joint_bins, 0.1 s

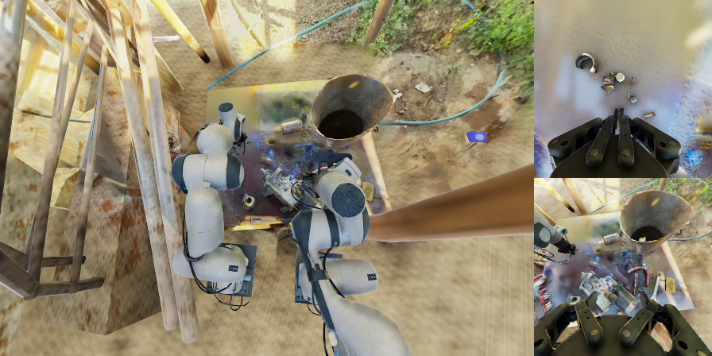R joints 9 -64 5 -163 -2 128 12, 347 -150 397, 49 0 -87, 2 -100 1, 89. L joints -2 43 7 -99 -8 141 -13, 665 273 13, 0 0 -100, 38 -93 0, 8. Camera 65 -9 1125, 33 7 -94, 10 -99 -4

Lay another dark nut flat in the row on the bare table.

128 128 128 128 128 128 128 255 128 124 128 127 128 125 128 0
